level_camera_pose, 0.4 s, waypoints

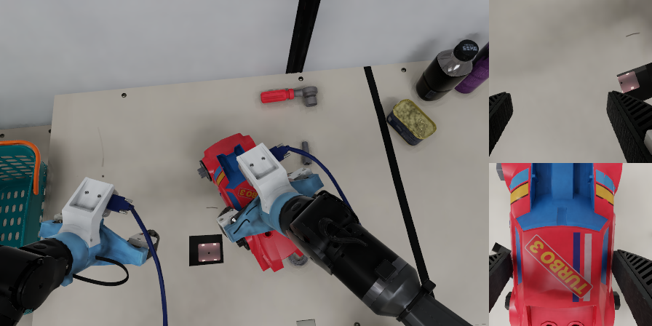R 15 590 143, -28 89 36, 85 6 53, 95. L -222 606 91, 12 93 36, 96 -1 -28, 88. Camera 723, -1 94 33, 100 1 0
R504648286472589536585506553095 L445651273512593536596499472088

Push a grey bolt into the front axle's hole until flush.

R492656284489594532597503523054 L439653271506596528598500479096
